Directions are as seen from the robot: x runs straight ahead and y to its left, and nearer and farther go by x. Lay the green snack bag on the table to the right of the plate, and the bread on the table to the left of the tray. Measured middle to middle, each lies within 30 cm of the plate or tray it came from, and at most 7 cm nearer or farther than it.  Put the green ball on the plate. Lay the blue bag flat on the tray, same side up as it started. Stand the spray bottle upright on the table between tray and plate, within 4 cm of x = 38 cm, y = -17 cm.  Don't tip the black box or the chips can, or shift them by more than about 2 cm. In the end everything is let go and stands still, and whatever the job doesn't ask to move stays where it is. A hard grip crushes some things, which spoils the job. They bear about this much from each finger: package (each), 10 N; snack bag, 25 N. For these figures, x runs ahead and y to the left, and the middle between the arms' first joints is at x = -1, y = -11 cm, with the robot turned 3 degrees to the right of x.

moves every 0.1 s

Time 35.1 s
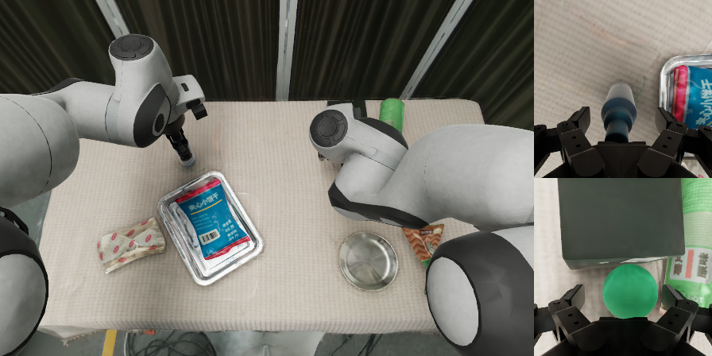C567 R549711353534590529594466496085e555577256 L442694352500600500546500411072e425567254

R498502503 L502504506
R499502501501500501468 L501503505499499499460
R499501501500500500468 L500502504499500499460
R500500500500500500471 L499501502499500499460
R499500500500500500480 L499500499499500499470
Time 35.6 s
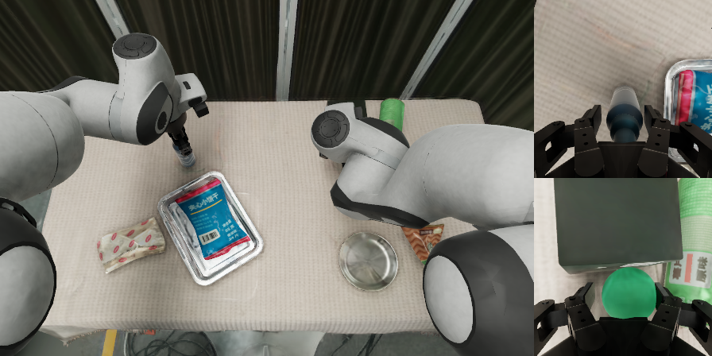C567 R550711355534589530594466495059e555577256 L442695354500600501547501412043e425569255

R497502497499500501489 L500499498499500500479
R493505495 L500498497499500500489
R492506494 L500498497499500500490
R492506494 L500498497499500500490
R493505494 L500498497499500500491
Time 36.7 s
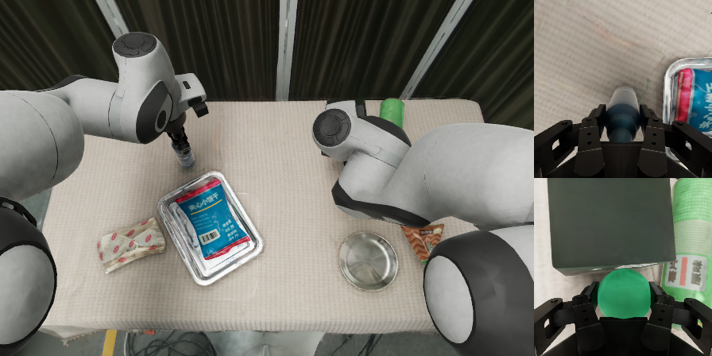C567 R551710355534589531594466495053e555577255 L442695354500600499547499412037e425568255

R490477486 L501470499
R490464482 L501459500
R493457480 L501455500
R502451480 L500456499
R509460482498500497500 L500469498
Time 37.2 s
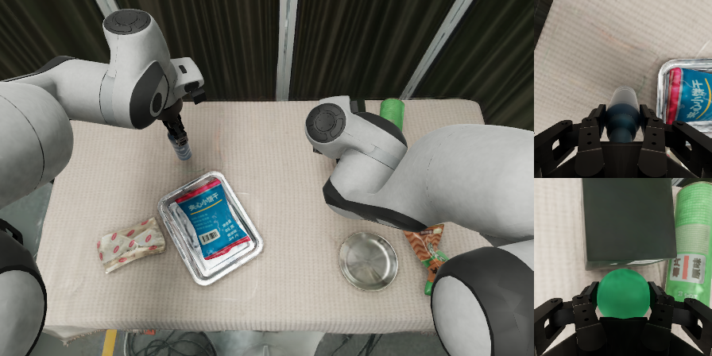C567 R544702354531590531595469495053e554573252 L442683354499600499549500413037e427565251

R513471484498500497500 L500483498
R514482485497500498500 L500493498
R513488486497500498500 L500499498
R513490488497500498500
R512489489497499498500
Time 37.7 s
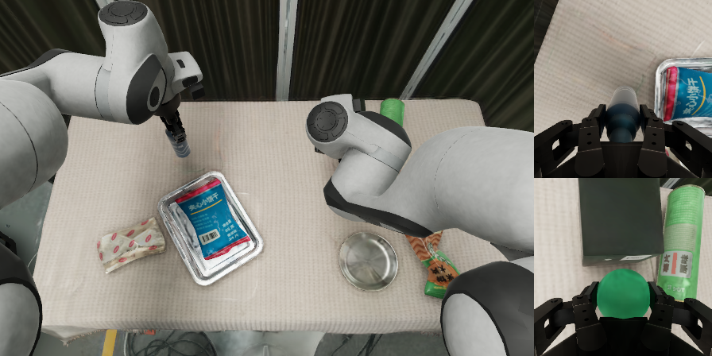C567 R545699351532589531594468495053e554570248 L442680354499600499548500412037e427563249

R510489491497499498500
R507490494
R503493496
R500498498
R498502500
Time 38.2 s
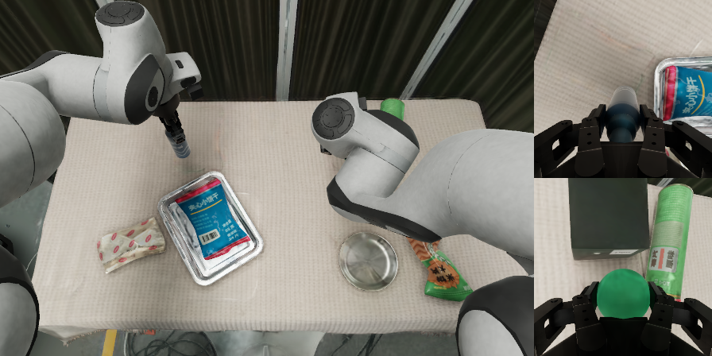C567 R548696349534590529594466496053e555567246 L442680353500600499547499412037e427563249

R498503501
R499503502
R500503503
R500503503
R500503503
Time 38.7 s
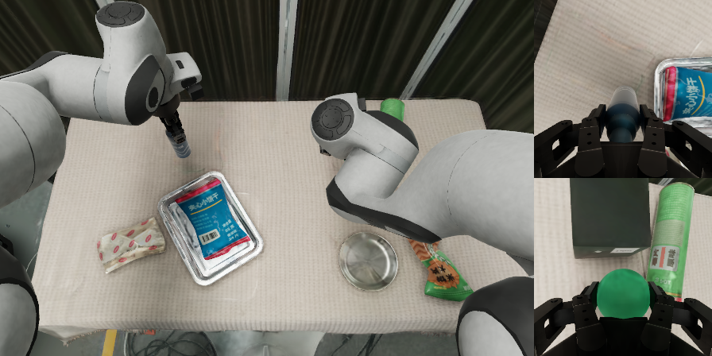C567 R547696349533590529594466496053e555567246 L442680354500600499547499412037e427563249

R500503503
R500503503
R500502503
R500502503
R500501504
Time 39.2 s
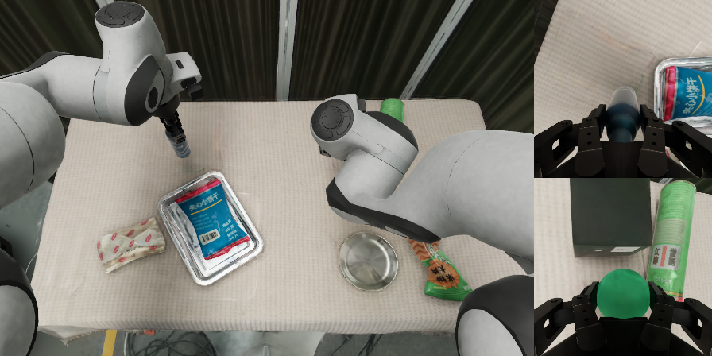C567 R547697349533590529594466496053e555567246 L442679353500600500547500412037e427563248

R500500504
R500499504
R500499503
hold
hold
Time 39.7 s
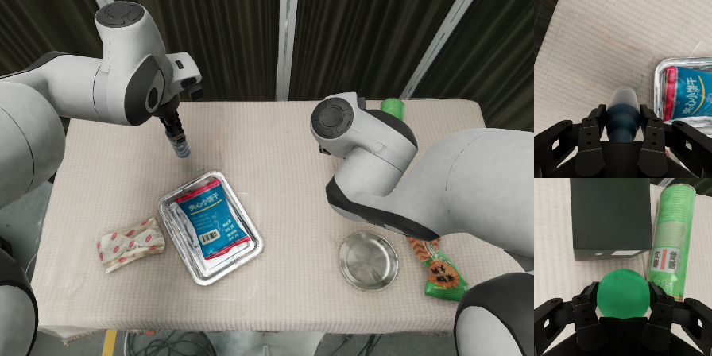C567 R547696350533590529594466496053e555567246 L442679353500600500547500412037e427563248

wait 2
R501501486499501502500 L506492495
R502502473497501504500 L513484489
R504503450494501507500 L531483473
R507502431492501510500 L547483458
R509498414491500512500 L561488444
R510494403491500513500 L569492436
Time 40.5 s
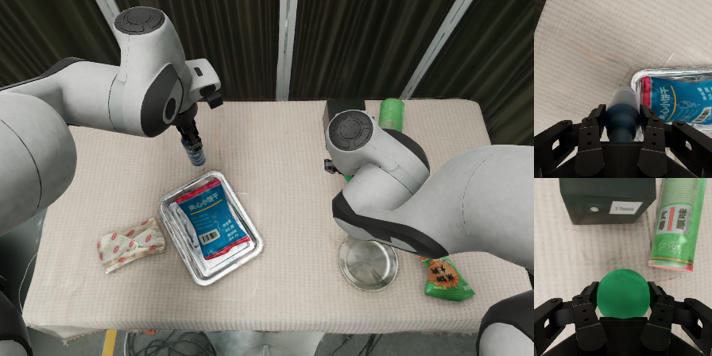C567 R549701335525595520597475495053e557564241 L455675344501600499546499411037e431558241

R510492396490500514500 L570495433
R510491393490500514500 L568497432
R510493396491500513500 L566497434
R510495400492500511500 L565497435
R510501413494500509500 L565496437
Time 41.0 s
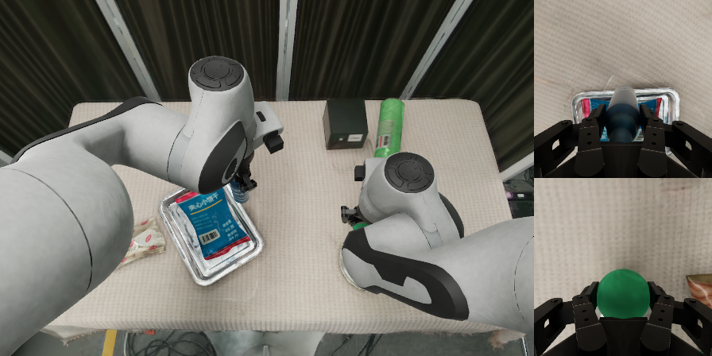C567 R551702302506600504600494495053e559555226 L483675319501600498546498411037e439553228

R509506425495500507500 L565496438
R508512447498499504500 L564500440
R506517464499499503500 L563505442
R505517479 L553518453
R503517488 L543530463
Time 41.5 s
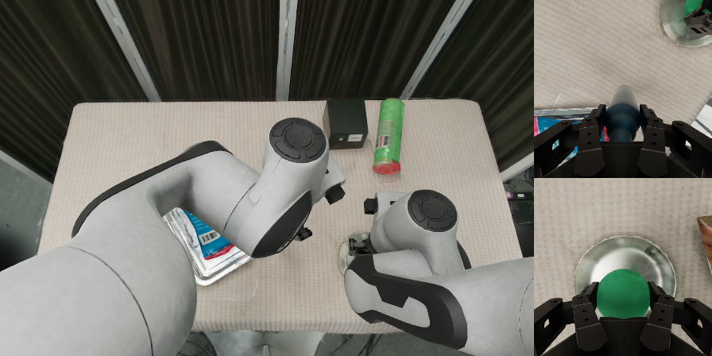C567 R553707287500600499600500495053e558553221 L506678297500600499546499411037e444551220

R502513493 L526537479
R502509494 L515541492
R502505495 L509537501
R501501496 L507531505
R501501496 L507525506
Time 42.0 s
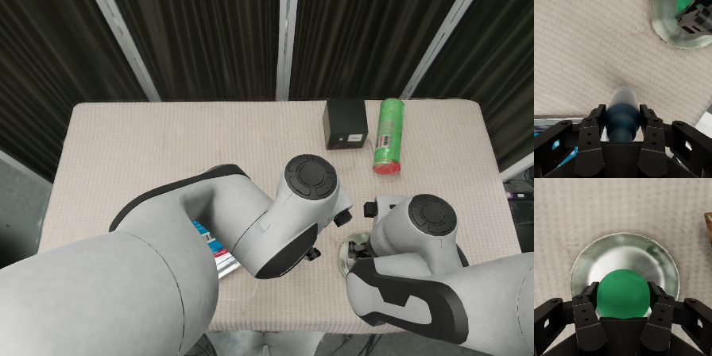C567 R553710286499600499600501496053e560554224 L509689292500600499547499412037e445553226

R501501496 L508521505
R502501496 L508515505
R501501495 L509509504
R501501495 L509505504
R501501496 L508503505
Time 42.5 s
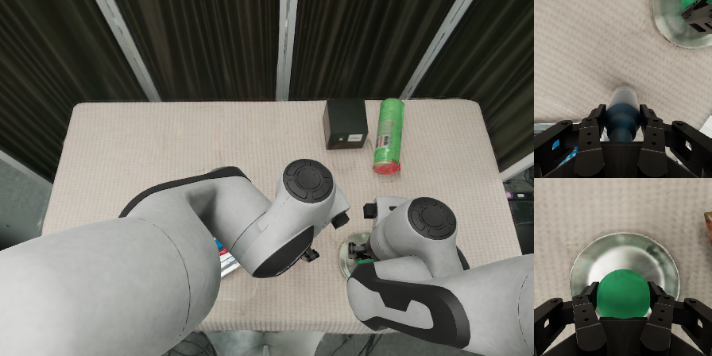C567 R553710286500600501600501496053e560554224 L509693292501600499547499412037e446555230

R501500496499501499532 L508503505501500500533
R501500497499500500532 L507503505501500500533
R501499499500500500530 L507503505501500500531
R500498501500500500521 L506503503500500500521
R500498503500500500512 L504503502500500500512
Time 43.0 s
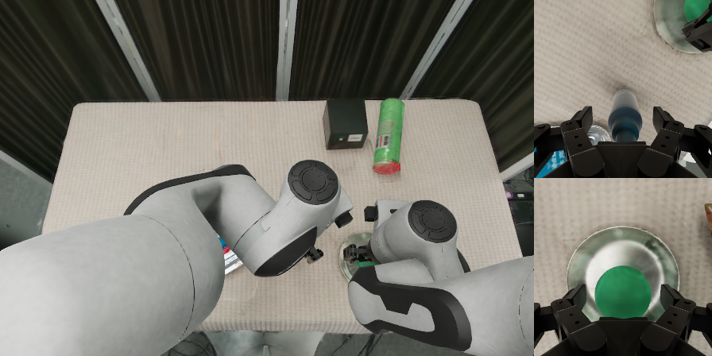C567 R553711284500600500600500495083e560554224 L511693293500600501547500412068e446555231

R500498503 L502503501
R500498503
R500498503
R500498503
R500498503
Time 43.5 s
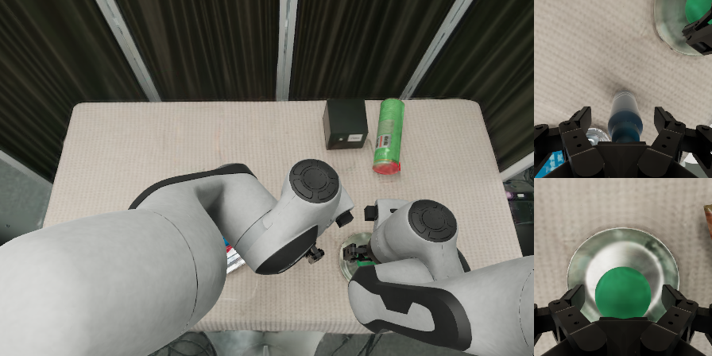C567 R553711285500600500600500495085e560554224 L511694293500600500547500412070e446556233

R500498502 L499498500
L499498499
L499498499
L499498499
L499498499
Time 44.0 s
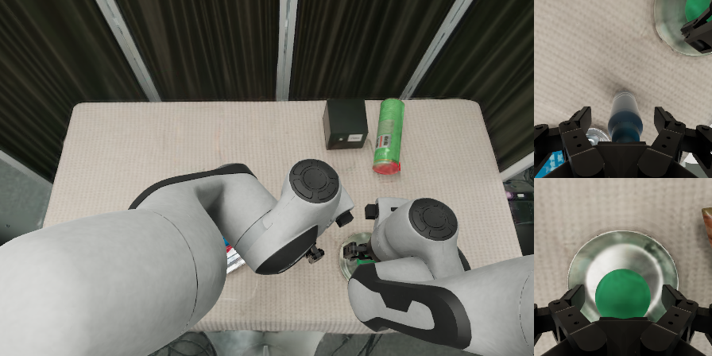C567 R553710285500600500600500494085e560554224 L511694293500600500547500412070e446556233

L499498499
L499498499
L499498499
L499498499
hold
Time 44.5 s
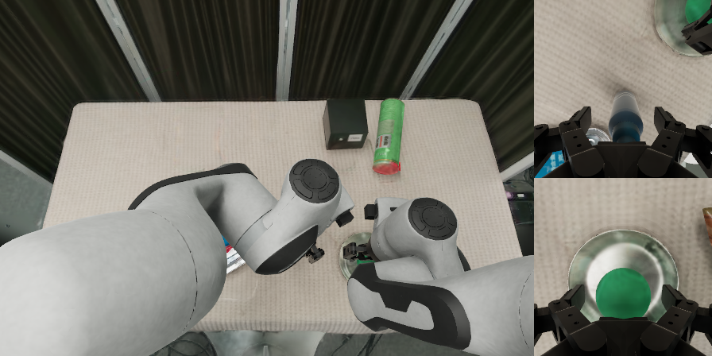C567 R553710285500600500600500495085e560554223 L511694294501600500547500412070e446556232

hold
L499500498
L499501498
L499501498
L499501498
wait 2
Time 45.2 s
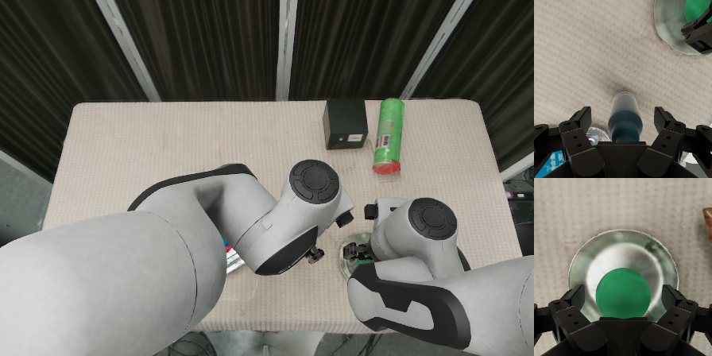C567 R553710285500600500600500495085e560554223 L511694293500600500547500412070e446555232

hold
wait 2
R500489500 L500488500
R500478500 L499477500
R500465500 L499464500
R501455500 L498455500
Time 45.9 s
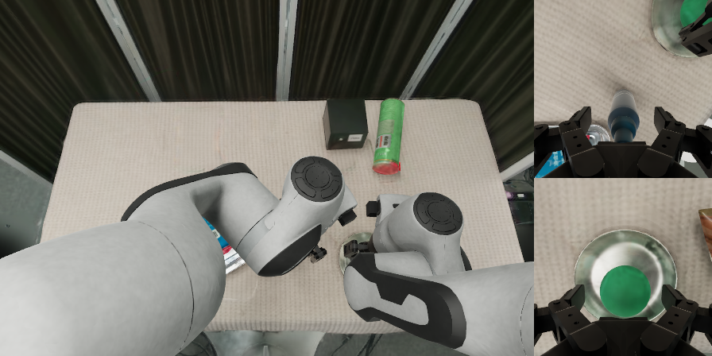C567 R553705285498600499600502494085e557552217 L512689293501600501548500412070e446554227

R505445499 L496449500
R509439498502499498500 L495447501
R515430497502499498500 L478452502
R518424497502499498500 L462457502
R520425497 L441467502
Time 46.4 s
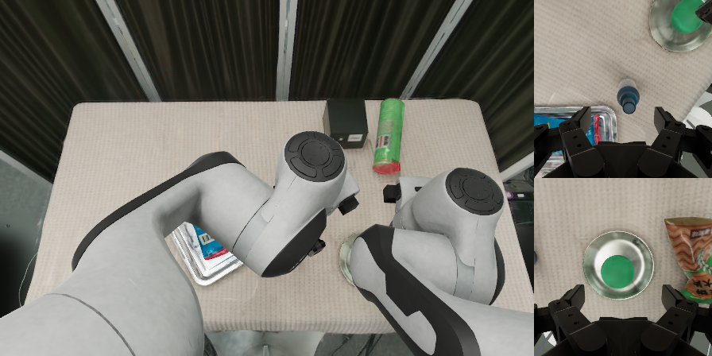C567 R557683285500600498600500495085e548549195 L506672294500600501548501412070e443550212

R521429497 L425476502
R517442497 L416483500
R513454497 L415486498
R508473498 L422488496
R504487499 L430489495
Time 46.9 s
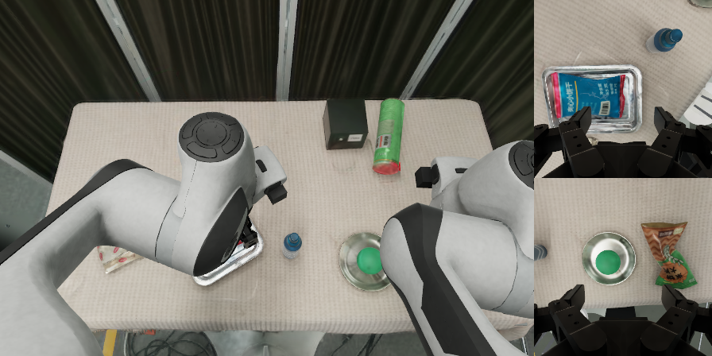C567 R563664285501600500600499495085e542550179 L477666296499600501549501413070e439549197

R502497499 L445490495
L457492495
L475494496
L488497497498502498500
L496498497498502498500
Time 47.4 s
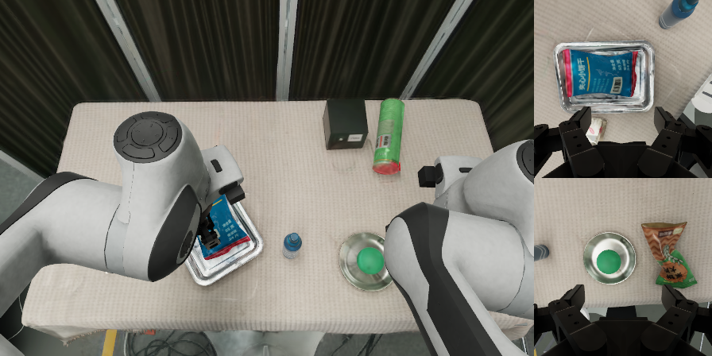C567 R563663285499600500600501495085e543551178 L463664295499600502548502413070e437549190

R501502500 L499499498498502498500
R501502500
R501502500
hold
hold
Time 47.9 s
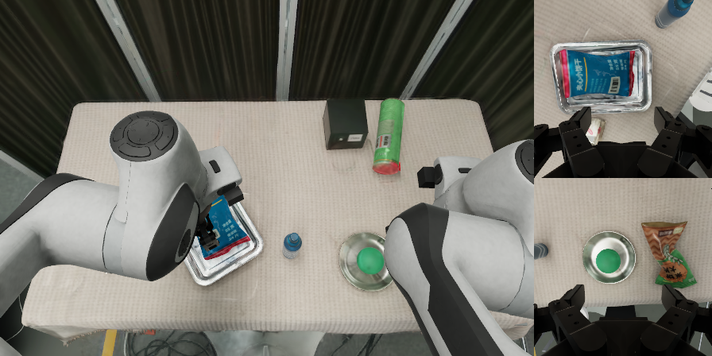C567 R563664284500600500600500496085e543550178 L463664294500600500547500412070e437549190

hold
hold
L501499501
L501499501
L501499501
L501499501
L501499501
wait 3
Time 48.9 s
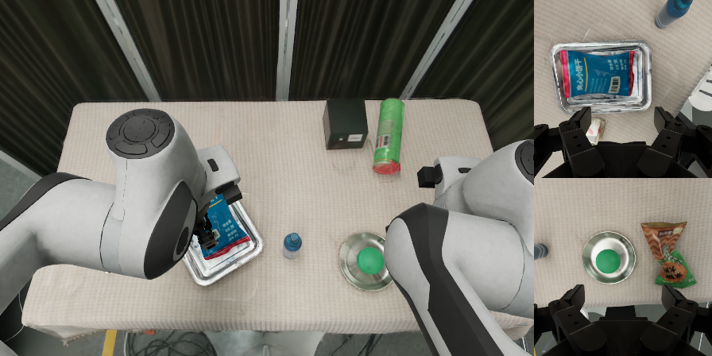C567 R563664285500600500600500496085e543550178 L463663294501600500547500412070e437549190

hold
hold
hold
hold
hold
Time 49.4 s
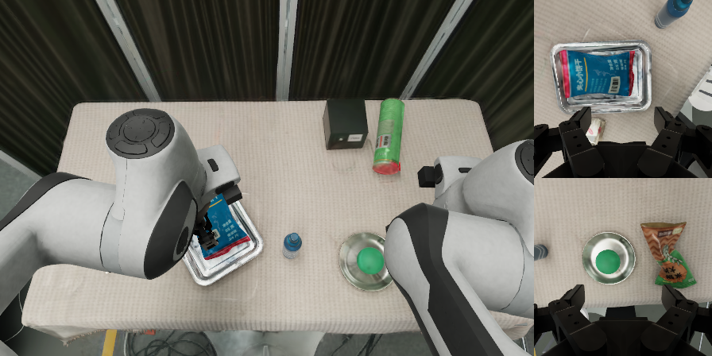C567 R563664285500600500600500495085e543550178 L463663294501600500547500412070e437549190

done
